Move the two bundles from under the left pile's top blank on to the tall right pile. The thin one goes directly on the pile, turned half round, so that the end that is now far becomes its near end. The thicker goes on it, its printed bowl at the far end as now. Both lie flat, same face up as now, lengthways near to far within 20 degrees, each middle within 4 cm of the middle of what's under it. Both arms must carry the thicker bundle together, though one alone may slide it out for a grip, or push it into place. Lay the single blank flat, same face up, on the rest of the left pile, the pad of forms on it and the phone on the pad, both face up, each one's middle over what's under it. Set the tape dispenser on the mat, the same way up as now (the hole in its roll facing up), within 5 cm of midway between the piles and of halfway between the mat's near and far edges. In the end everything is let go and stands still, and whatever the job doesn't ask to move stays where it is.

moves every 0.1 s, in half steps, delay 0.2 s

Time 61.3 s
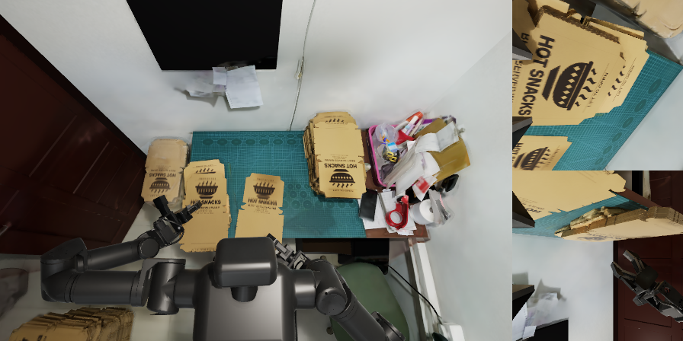C569 R513782278426500567500400500059e597730189 L430783312537566565579440516059e363686241

L490512435503492480500e501500503
L489512435502492482495
L490506431507490475495
L490512437503490480500
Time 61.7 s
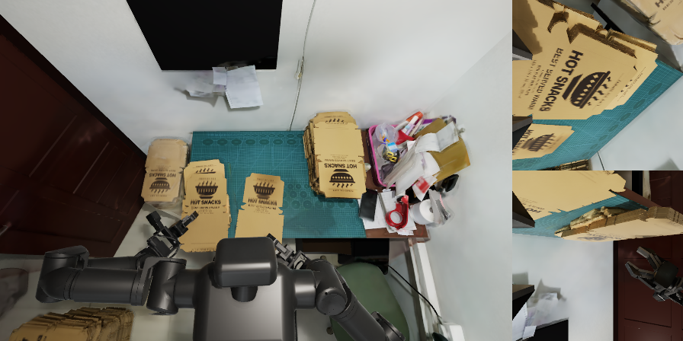C569 R513782278426500567500400500059e597730189 L428782301544554572566427515058e363686240

L490514437504492482500
L487508432508490475500
L487512439503490480500
L488510441502492482494
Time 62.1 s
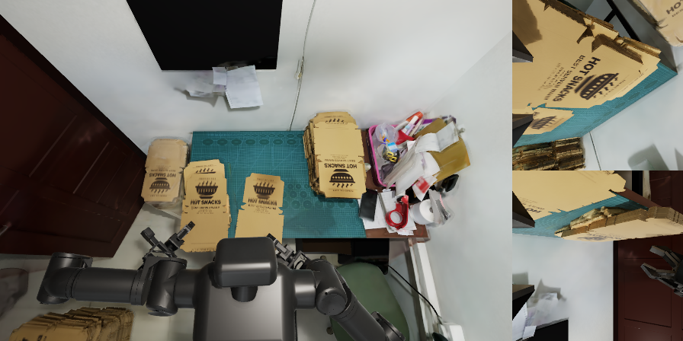C569 R513782278426500567500400500059e597730189 L426783290547543577553417514055e363690238

L489506435508490475494
L490510442505492480500
L491510440505492480500
L489506435508490475500
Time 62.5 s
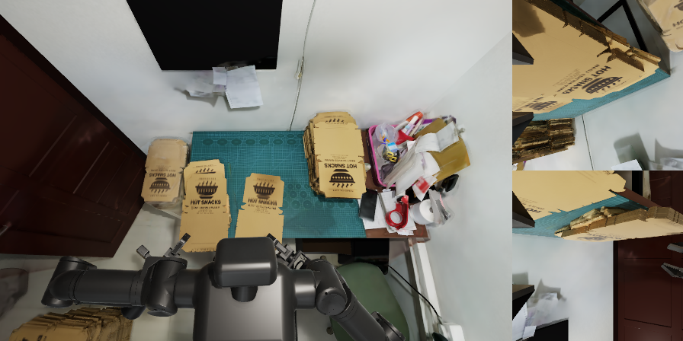C569 R513782278426500567500400500059e597730189 L424784276547531583537408513050e363696234

L492510442503492480500
L492518449505492480500
L490524444508490475500
L494544449505490479495
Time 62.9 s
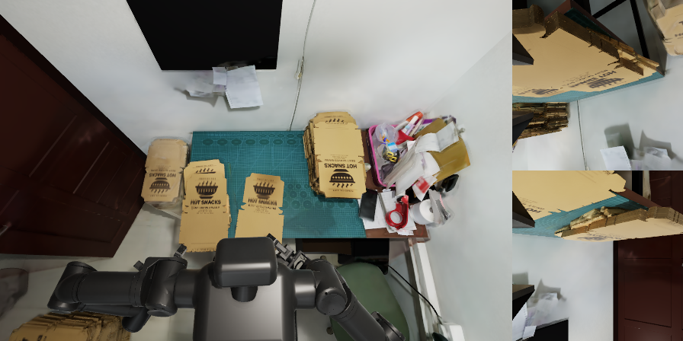C569 R513782278426500567500400500059e597730189 L421785265546517587520402509049e364704229

L498556463504492482495
L503558486505494485500
L504556501506496489500
L511540525504498493500
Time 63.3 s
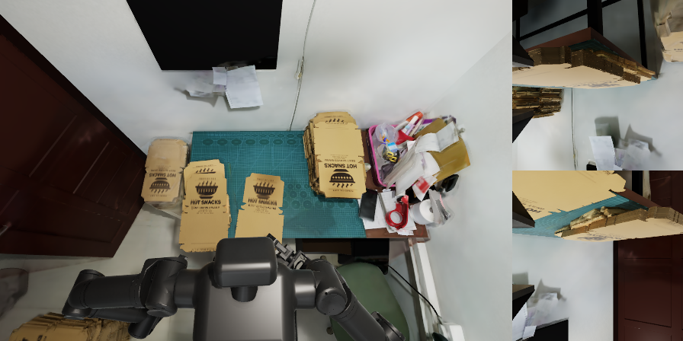C569 R513782278426500567500400500059e597730189 L420795257542508590505400506045e368715224

L514528541502498494500
L516512552
L517504550
L517498544
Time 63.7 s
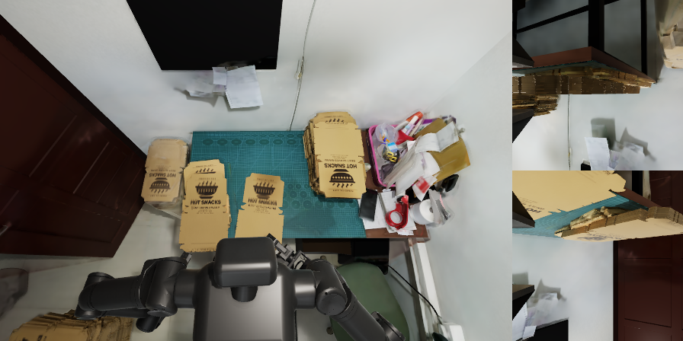C569 R513782278426500567500400500059e597730189 L422801263541505591502400505045e370722223

L512498527
L511498523
L511498523
L511498523
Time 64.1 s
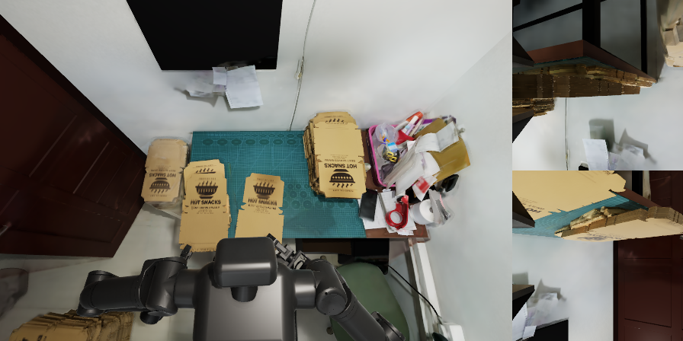C569 R513782278426500567500400500059e597730189 L424801270541505591502400504045e370723225

L509498518
L507498515
L507500515
L507500515e503502492
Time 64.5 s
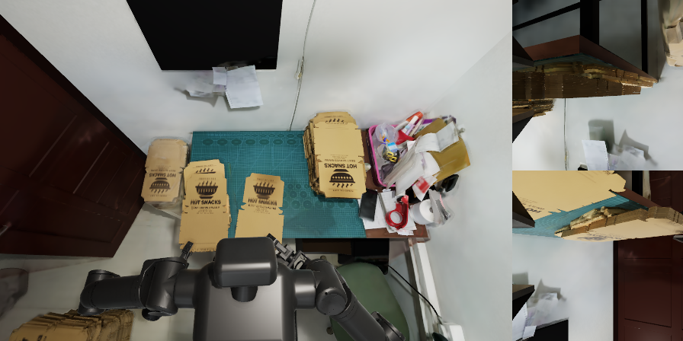C569 R513782278426500567500400500059e597730189 L426801273541504591502400504045e370723225

L507498515e503502492
L505500510
L504500506
L506500502
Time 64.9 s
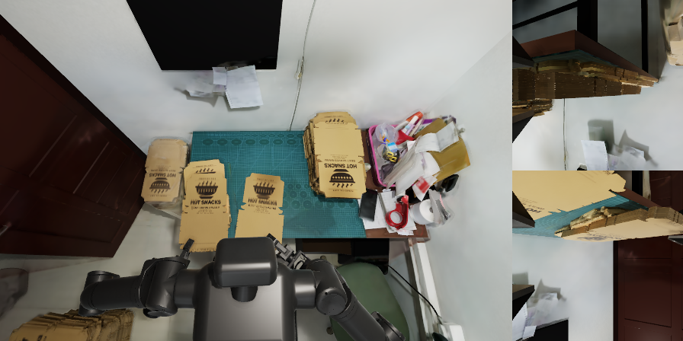C569 R513782278426500567500400500059e597730189 L426801276541504591502400504045e371723225

L504498501
L504498501
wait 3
L501498503502500501460
L501498503502500501460
L501498503502500501468
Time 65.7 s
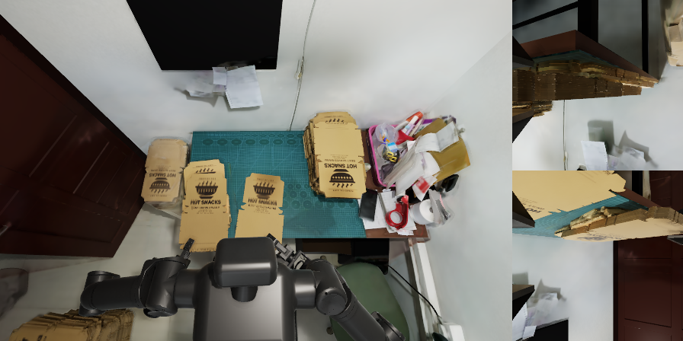C569 R513782278426500567500400500059e597730189 L427801276541504591501400504039e371723225

L502498501500500500469
L500498500500500500470
L500500500500500500470
R471506492498496499500 L502486501501500498490
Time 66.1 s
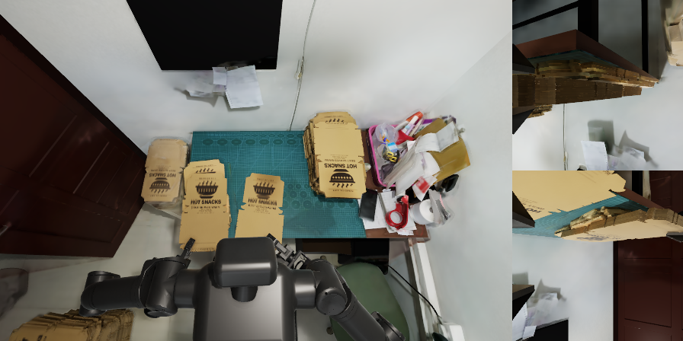C569 R513782278426500567500400500059e597730189 L427801276541504591501400504031e371723225

R442514484496492501500 L506472502499498497490
R445510488495492502500 L506472502
R447510488496492501500 L516476503497494497490
R439514486496490499500 L526476505497490497490
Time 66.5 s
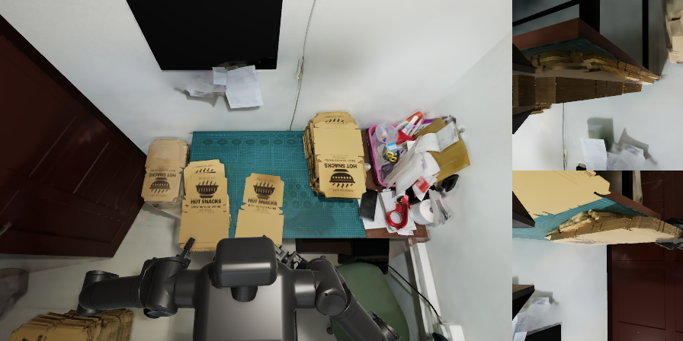C569 R506784276424502565500400503059e594733189 L428798276540504591500400504031e370722225

R447510488496492501500 L525480502497492497490
R447510488496492501500 L531482502497490497490
R438516485496492501500 L540480505495486496490
R447512488495494502500 L539482503496488494490
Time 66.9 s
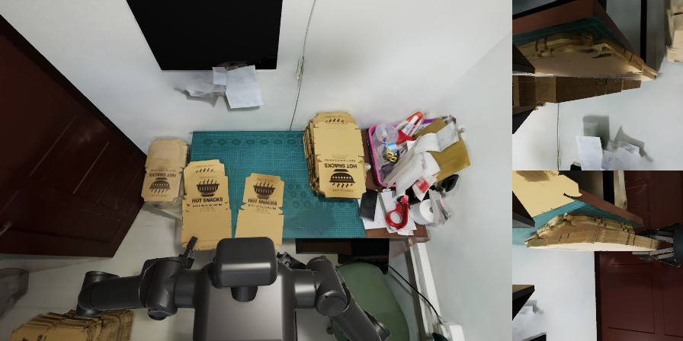C569 R493787273419505559499400506059e589738189 L432793278534505594500400506031e370722224

R445510488496492501500 L520492498499494497490
R438514485494490500500 L507500498
R447510488496492501500
R458506505
